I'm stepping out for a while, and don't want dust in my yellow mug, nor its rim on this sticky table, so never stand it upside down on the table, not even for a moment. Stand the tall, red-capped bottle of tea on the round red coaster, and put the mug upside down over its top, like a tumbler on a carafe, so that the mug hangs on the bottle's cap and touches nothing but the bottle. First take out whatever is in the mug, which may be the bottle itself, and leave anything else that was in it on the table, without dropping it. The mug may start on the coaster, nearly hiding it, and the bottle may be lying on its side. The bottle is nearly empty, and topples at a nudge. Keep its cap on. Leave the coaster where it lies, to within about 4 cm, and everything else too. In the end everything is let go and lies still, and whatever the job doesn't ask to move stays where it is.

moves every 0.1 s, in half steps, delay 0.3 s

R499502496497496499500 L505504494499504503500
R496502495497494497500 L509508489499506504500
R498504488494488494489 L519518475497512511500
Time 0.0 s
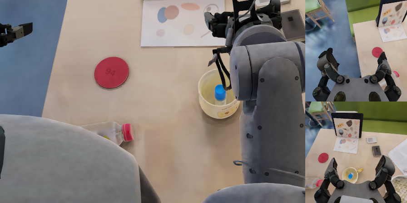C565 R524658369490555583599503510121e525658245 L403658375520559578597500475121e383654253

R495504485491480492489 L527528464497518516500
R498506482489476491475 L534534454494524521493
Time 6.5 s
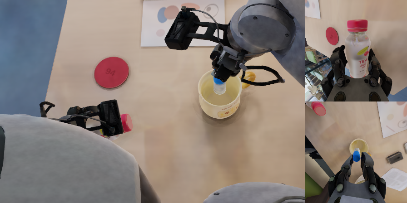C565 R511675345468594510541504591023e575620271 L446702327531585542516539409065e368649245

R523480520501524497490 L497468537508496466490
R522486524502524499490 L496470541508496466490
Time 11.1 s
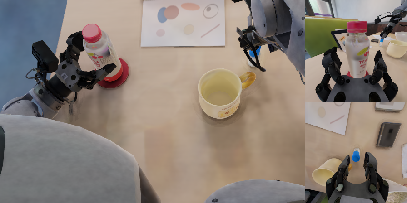C565 R536699373489594532597502525044e569623280 L449686373577480561563502422103e381652274

R499456469516502503518 L470496478
R495460458523502505518 L459494471
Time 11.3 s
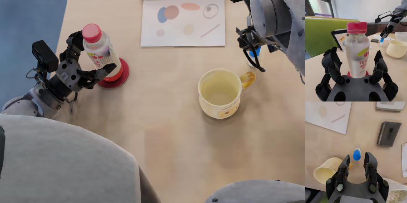C565 R535698373489594531597503526044e570623280 L449686373577480561562502422103e381652274

R489476445527502506534 L446488467
R489486445531504505525 L437480467
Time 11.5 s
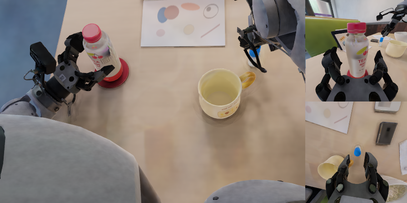C565 R535693371489593534597503525044e572621278 L448686371577480561562502422103e380652273

R490496453520502504515 L453484477
R488498455518502503525 L453480483
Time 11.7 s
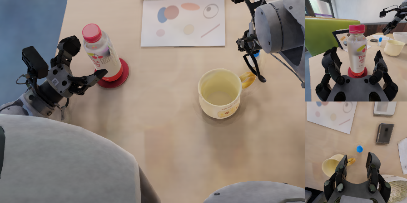C565 R534688367486588545597503525064e577618270 L443684368577480561562501422103e376652268

R486492461524504503523 L447470483
R481496453520502504515 L440468487
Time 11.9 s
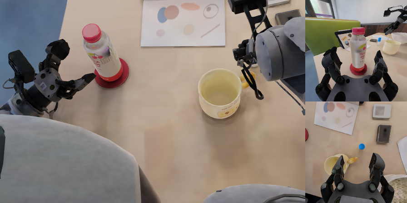C565 R532687362485583554597502524082e580615263 L437682365577480561563502422103e371651264

R479500448525504505517 L443466486
R476500445531508505515 L440464487
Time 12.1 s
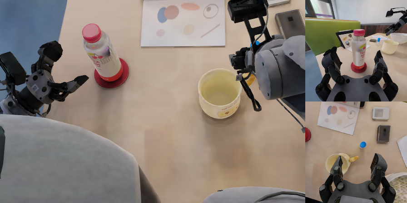C565 R531685360485577561597501522097e581612259 L433680363577480561562501422103e368650261

R480510450516504503510 L458476492
R476514451518504505500 L472484496
